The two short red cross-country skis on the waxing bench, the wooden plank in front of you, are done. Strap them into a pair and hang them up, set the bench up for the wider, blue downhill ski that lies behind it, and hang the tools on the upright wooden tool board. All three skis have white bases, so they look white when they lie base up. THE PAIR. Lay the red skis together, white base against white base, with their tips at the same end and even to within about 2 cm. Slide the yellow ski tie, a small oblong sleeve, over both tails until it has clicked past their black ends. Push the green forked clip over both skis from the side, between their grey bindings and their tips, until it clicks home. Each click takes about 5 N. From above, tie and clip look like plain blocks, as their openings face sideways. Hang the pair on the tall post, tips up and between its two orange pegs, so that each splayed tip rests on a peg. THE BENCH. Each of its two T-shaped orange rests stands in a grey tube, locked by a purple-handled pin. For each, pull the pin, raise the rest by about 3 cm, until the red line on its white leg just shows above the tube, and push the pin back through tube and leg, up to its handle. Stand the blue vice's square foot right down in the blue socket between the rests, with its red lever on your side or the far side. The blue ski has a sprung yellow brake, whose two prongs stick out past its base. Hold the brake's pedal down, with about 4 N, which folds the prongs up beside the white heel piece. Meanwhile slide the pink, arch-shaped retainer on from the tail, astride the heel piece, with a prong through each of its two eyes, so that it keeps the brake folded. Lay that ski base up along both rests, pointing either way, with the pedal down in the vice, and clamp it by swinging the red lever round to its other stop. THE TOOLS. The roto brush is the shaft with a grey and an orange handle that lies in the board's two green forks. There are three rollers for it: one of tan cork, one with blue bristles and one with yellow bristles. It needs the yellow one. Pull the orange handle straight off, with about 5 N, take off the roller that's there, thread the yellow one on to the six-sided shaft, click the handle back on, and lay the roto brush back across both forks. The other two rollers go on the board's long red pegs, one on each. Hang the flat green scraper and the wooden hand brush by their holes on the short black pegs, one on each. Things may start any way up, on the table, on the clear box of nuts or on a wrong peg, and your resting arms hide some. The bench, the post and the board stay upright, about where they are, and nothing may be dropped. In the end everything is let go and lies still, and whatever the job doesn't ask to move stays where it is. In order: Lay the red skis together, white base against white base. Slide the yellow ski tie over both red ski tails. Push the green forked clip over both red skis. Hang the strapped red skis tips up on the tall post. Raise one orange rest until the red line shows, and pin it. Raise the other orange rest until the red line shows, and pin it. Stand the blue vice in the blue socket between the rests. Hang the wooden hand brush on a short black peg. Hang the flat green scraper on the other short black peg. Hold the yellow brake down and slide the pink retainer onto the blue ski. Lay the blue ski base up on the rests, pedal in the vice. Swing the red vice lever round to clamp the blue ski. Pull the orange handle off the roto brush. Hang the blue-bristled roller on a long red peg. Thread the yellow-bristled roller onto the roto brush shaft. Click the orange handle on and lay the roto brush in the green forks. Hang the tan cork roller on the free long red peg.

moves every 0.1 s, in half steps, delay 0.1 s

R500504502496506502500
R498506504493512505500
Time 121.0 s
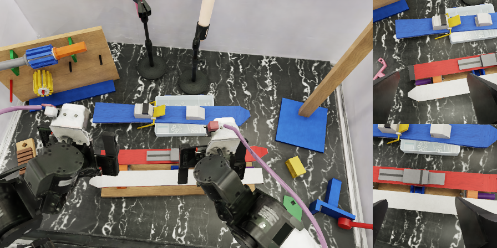C565 R512658303481554582598514513091 L453648309517550585598496483091

R499512506485522510500
R499512510481532512500
R502508514478542517500
R506508513478548519500
R510512513476552519500
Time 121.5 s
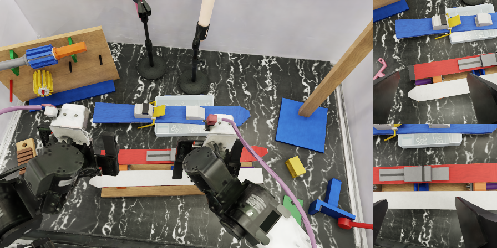C565 R510662305487562578598520500091 L453648309517550585598496483091

R513516511474554519500
R513516511474554519500
R513516511472554517500
R513518509472554517500
R511518505470554518500
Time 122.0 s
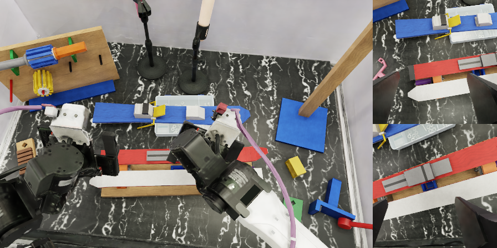C565 R509666308501573568590529468091 L453648309517550585598496483091

R510522501470552518500
R508522497468552518500
R508522497468550518500
R506522497468550518500
R505522495468550518500
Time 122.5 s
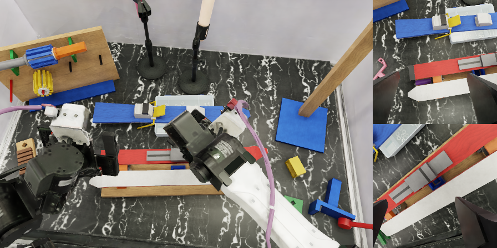C565 R509669312510584553573530439091 L453648309517550585598496483091

R505522493466550518500
R505522493466550518500
R505522491466550518500
R505522491466550518471
R503520490464550518471
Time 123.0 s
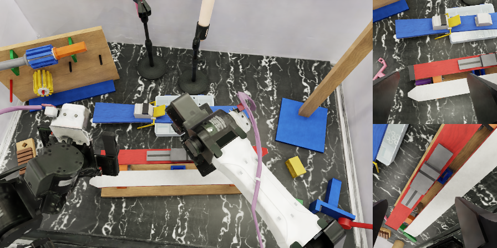C565 R508674315511593536548526416087 L453648309517550585598496483091

R503520490464550518479
R503518490466548516500
R504516483471536511500
R502512484473534509500
R502512484473532509500
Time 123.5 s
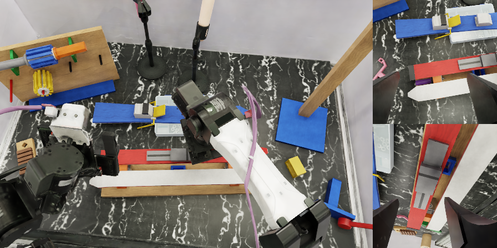C565 R507678317507598518522516404062 L453648309517550585598496483091

R503510488473532509500
R505512487473530509500
R504512485473530509500
R504506483478522505500
R504502481484514502500
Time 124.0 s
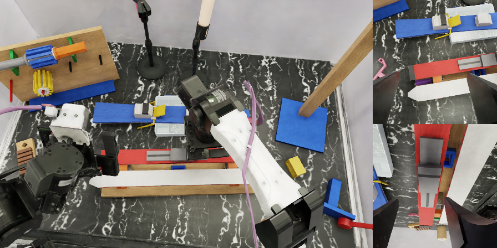C565 R507680318501600507505507400062 L453648309517550585598496483091

R506498481488508499500
R508498481490506497500
R508498481490504497500
R510498483492504497500
R508500485492502497500
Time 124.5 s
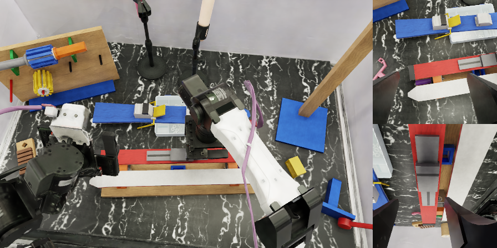C565 R506680318500600504501504400062 L453648309517550585598496483091

R507500489494502497500
R505500493
hold
hold
hold
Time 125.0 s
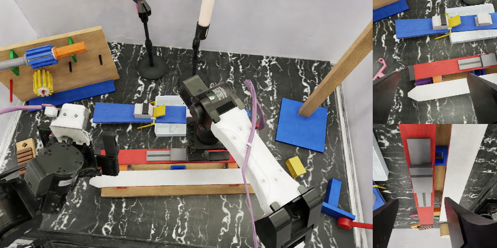C565 R507680316501600501500501400062 L453648309517550585598496483091

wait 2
R500512502
R502522502
R504540502
R502548504504500502500
R499534508507500505500
R495520513513500507500
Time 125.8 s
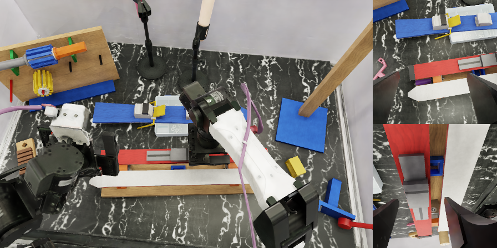C565 R509688314504600495499495400062 L453648309517550585598496483091

R492506517515500508500
R493504513513500509500
R493498511513500509500
R495494511513500507500
R495494509513500507500
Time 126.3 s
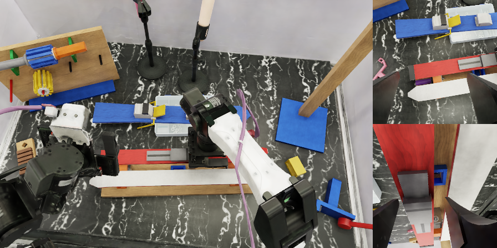C565 R509694315504600495499495400062 L453648309517550585598496483091

R495492509513498507500
R495494507513498507500
R497488506511498507500
R497480506511498507500
R495476507511498507500
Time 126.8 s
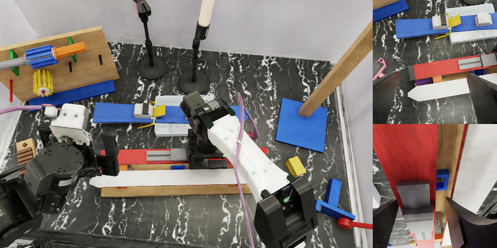C565 R509698315503600496499496400062 L453648309517550585598496483091

R496474504511498505500
R496474504511498505500
R496474504511498505500
R496478502511498505500
R498486502506498503500
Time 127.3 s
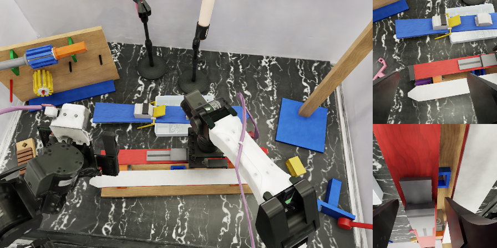C565 R509695316502600499499499400062 L453648309517550585598496483091

hold
R498506502
R498508500
R500508498
R500508500
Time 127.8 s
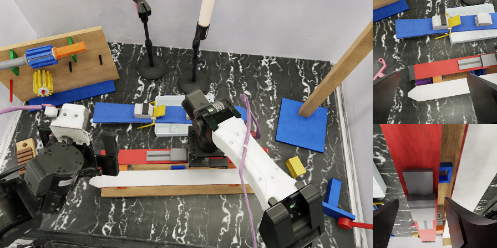C565 R508693316500600502499502400062 L453648309517550585598496483091

R502508498
R500508498
R500506500
R502506500
R502506500
R500506498
R500506498
R500506498
R502504500
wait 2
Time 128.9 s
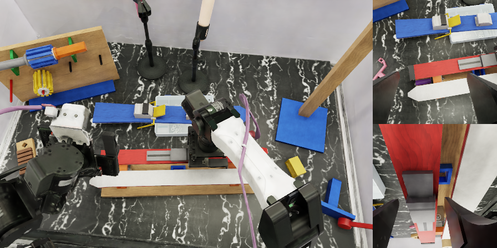C565 R508694316501600501499501400062 L453648309517550585598496483091

hold
R500500500500502500460
R500500500500502500460
R500500500500502500460
R500500500500502500465
R500500500500502500465
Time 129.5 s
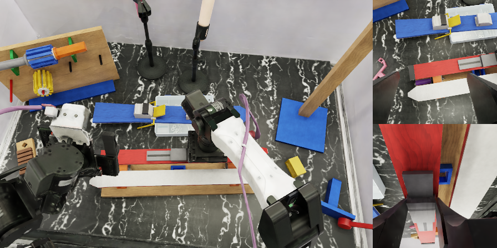C565 R508694316501600501499501400036 L453648309517550585598496483091

R500500500500500500465
R500492500 L480504498496500502500
R500482500502500502490 L459506497494502503500
R498466500 L433508494491504505500
R498448500 L416508488489506507500
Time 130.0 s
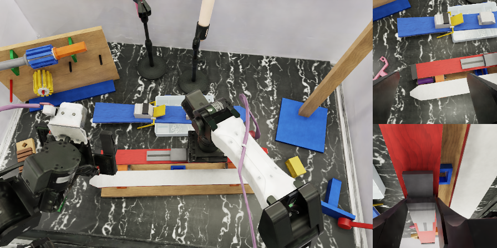C565 R508694316501600501499501400036 L450649310515551584599496484091

R498440500 L425506483489510507500
R505426505508498503490 L429512480485514508500
R512424503510498503490 L431520480483516510500
R518416502512496501490 L425522481481518510500
R516426502512496501490 L455514481487518508500
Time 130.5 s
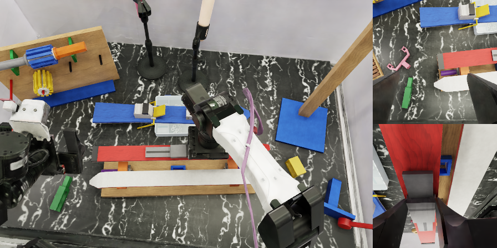C565 R509687316501600502499502400036 L431650309510558581599498489091

R525410505522488501490 L468510482489522505500
R534400502528480499490 L476506485491522505500
R536394500532478500490 L471502489492518503500
R530378498538468500490 L483494492496514502500
R521376493542460499490 L505488495500516500500
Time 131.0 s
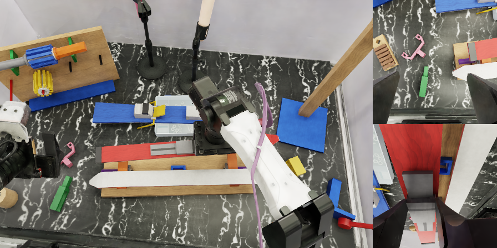C565 R513679317502600508506508401036 L420654307509566575599501487091

R507388489540452497490 L514484498504514498500
R499400488538448496490 L512480501506512497500
R482414486536444496490 L510478503506508497500
R470420483534440496490 L508478503506506499500
R459426481532438496490 L506480503506504499500
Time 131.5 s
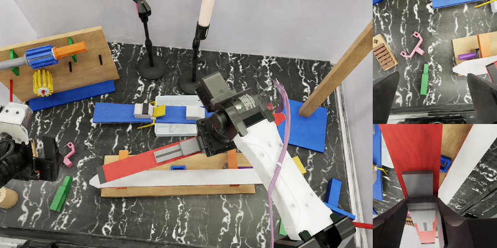C565 R515668315502598522531520407036 L421654306514567573598501481091

R458426483532438498490 L502484504506502499500
R456428485534438500490 L502492502
R454432485534438500490 L500496502
R452432487534438502490 L500496502
R448434488532438502490 L500496502
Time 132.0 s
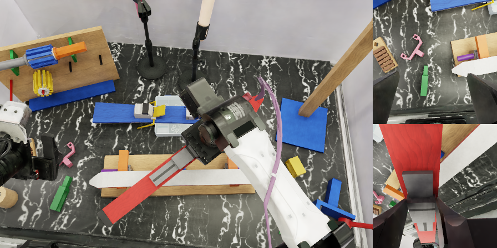C565 R508665310498596527562523425036 L421653306515566574598501480091

R448436490532438502490 L500496500
R446436490533438504490 L498496500
R446442490531438504490 L500496502
R446446490529438505490
R446446490529438505490
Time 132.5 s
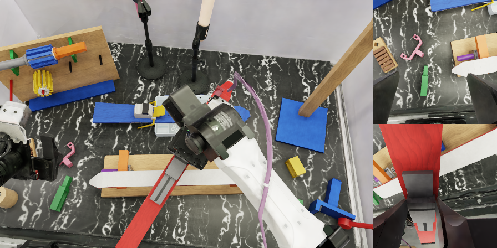C565 R501663305492595531585523452036 L421653306515566574598501480091

R446448490529438505490
R447454492527436505490
R447456492527436503490
R449458496525436503490
R449462498525436503490
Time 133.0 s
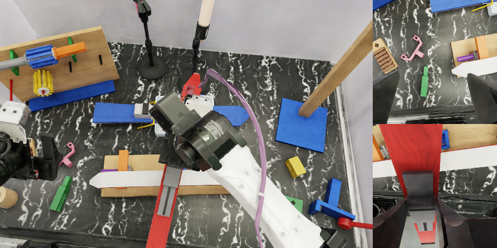C565 R496661301485593533597521485036 L421652306515565574598501480091

R454468499524436501490
R456470499524438499490
R458468501524436499490
R460466503524436501490
R466468504524436499490
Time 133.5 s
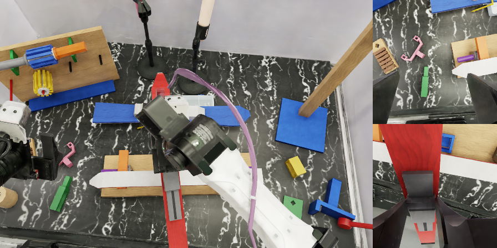C565 R492661299479593532597515519036 L421652306515565575598501480091

R470470505524438497490
R473472509524438495490
R475474509523438493490
R481480508521438491490
R487482508519438488490
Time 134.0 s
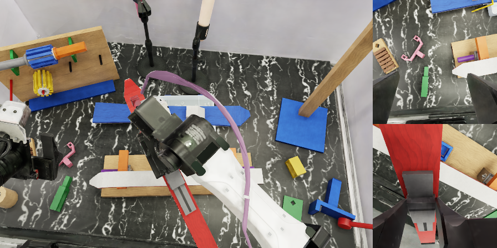C565 R491661300476592530586506550036 L421652306515565575598501480091

R489486507518438486490
R491490509516438484490
R493496507514438482490
R493500507512438482490
R491506507510440481490
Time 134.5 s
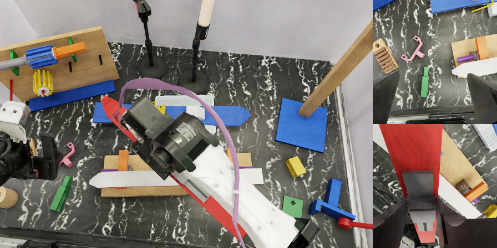C565 R492664301480594526565493575036 L421652306515565575598501480091

R491512505508440479490
R486518504504442479490
R486526502501442478490
R484532500497444478490
R479538496493444479490
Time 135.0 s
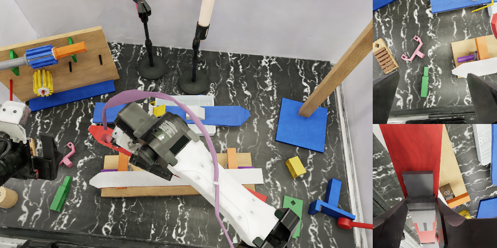C565 R492672301488598517537488592036 L421652306515565575598501480091

R477538495492450483490
R477534491490456487490
R479524488491464493490
R480512488492470497490
R483498490496478500490
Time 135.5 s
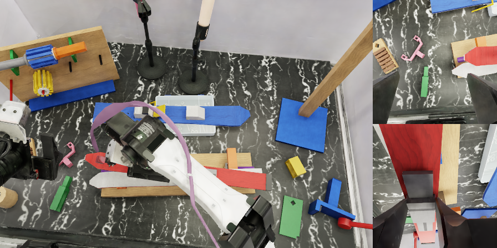C565 R490683301498600507513494599036 L421652306515565575598501480091

R483496490496482502490
R483494490496484502490
R483498490496486502490
R483500490494486501490
R482500488494486501490
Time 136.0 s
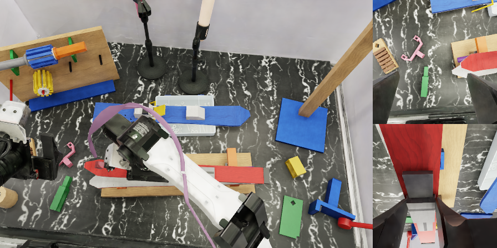C565 R489686301500600503507497600036 L421652306515565575598501480091

R482500486494486501490
R486494486496488502490
R488486487498490504490
R491482489500492504490
R491482491500492504490
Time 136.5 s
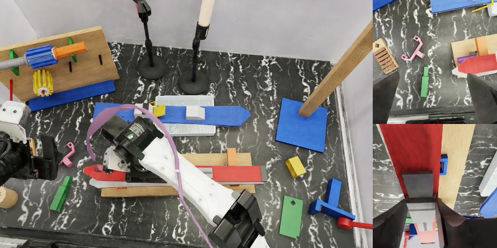C565 R488689300501600500503500600036 L421652306515565575598501480091

R491482491500494504490
R491482489500494504490
R491484491500494504490
R493486493
R498488496
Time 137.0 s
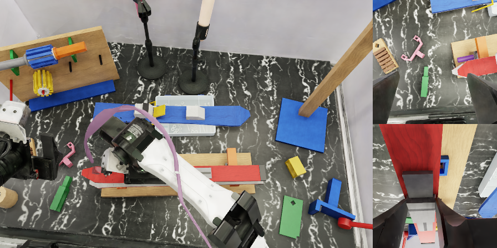C565 R487688299500600499501501600036 L421652306515565575598501480091

R500492500
R502494502
R502494502
R502496502
R502494502
R502496502
R502496502
R502496502
R502496502
R502496502
R502496502
R502496502
R500496502
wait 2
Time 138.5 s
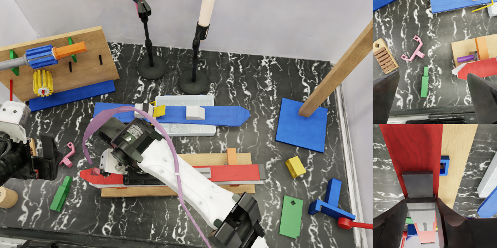C565 R487687299499600499500501600036 L421652306515565575598501480091

hold
R500506500
R500512498
R500516496
R496518500
R493520505
R491516505
